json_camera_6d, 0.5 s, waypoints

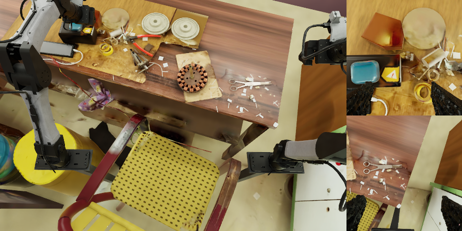R 446 -182 708, -1 -9 100, 100 0 1, 94. L -364 -400 944, 5 -18 98, 99 10 -3, 73. Camera 888, 1 -36 -93
{"right": {"position": [0.446, -0.182, 0.708], "rotation": [-0.001, -0.996, -0.087, 1.000, -0.002, 0.006], "gripper": 0.094}, "left": {"position": [-0.364, -0.400, 0.944], "rotation": [0.096, -0.979, -0.182, 0.994, 0.104, -0.035], "gripper": 0.073}}

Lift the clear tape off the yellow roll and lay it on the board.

{"right": {"position": [0.446, -0.182, 0.707], "rotation": [-0.001, -0.996, -0.087, 1.000, -0.002, 0.006], "gripper": 0.094}, "left": {"position": [-0.326, -0.350, 0.974], "rotation": [0.169, -0.984, -0.056, 0.983, 0.173, -0.062], "gripper": 0.067}}
